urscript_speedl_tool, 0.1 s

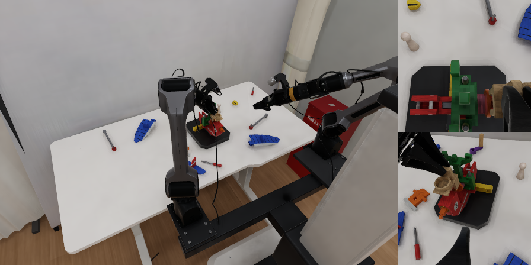R 259 594 820, -68 60 42, 62 19 76, 81. L 66 650 848, 57 74 35, 50 3 -87, 9. Camera 840, 0 68 73, 100 0 0

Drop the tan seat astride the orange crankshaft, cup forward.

speedl(in_tool([0.000, 0.000, 0.000, 0.00, 0.00, 0.00]), a=5) # right
rq_move(52) # right
speedl(in_tool([0.016, 0.002, -0.014, 0.00, 0.00, 0.00]), a=5) # left
rq_move(255) # left
